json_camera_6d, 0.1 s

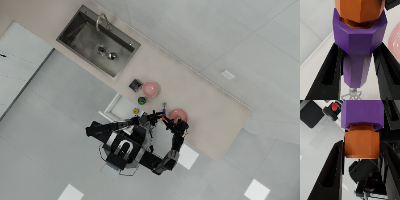R 116 154 1289, -63 -58 52, -19 76 62, 27. L 116 121 1335, 96 -26 -5, 24 79 56, 25. Camera 1478, 0 -6 -100
{"right": {"position": [0.116, 0.154, 1.289], "rotation": [0.755, -0.292, 0.588, -0.188, 0.761, 0.620], "gripper": 0.027}, "left": {"position": [0.116, 0.121, 1.335], "rotation": [0.104, 0.554, -0.826, 0.241, 0.792, 0.562], "gripper": 0.025}}

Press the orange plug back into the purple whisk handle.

{"right": {"position": [0.119, 0.152, 1.302], "rotation": [0.758, -0.274, 0.592, -0.194, 0.772, 0.606], "gripper": 0.000}, "left": {"position": [0.118, 0.136, 1.308], "rotation": [0.047, 0.565, -0.824, 0.246, 0.793, 0.558], "gripper": 0.000}}
